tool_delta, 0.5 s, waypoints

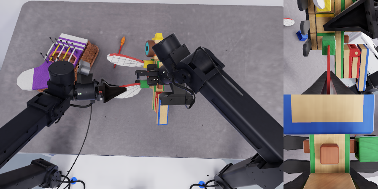R 51 596 322, -27 88 39, -96 -23 -14, 31. L -59 601 275, 96 22 15, 27 -72 -64, 3. Camera 824, 0 92 39, 100 0 0

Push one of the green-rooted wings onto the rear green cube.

R498502499498499500485 L496493501501499499497
